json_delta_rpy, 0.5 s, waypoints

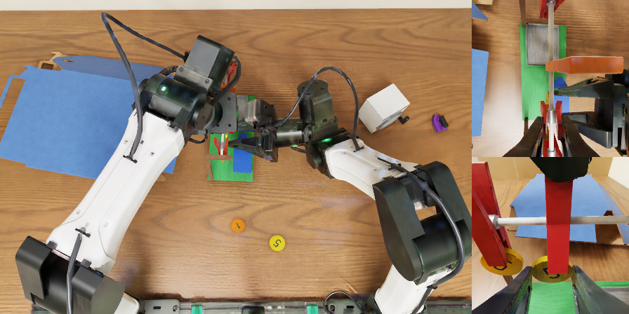R 355 42 128, 5 96 -26, 100 -6 -2, 33. L 360 66 206, 34 -20 -92, -4 -98 20, 16. Camera 53 36 883, 32 0 -95, 0 -100 0

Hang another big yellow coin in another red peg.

{"right": {"position": {"x": 3.4, "y": 3.5, "z": 4.0}, "rotation": {"roll": 0.0, "pitch": -0.4, "yaw": 0.1}, "grip": 0.29}, "left": {"rotation": {"roll": 0.0, "pitch": 0.1, "yaw": 0.0}, "grip": 0.12}}
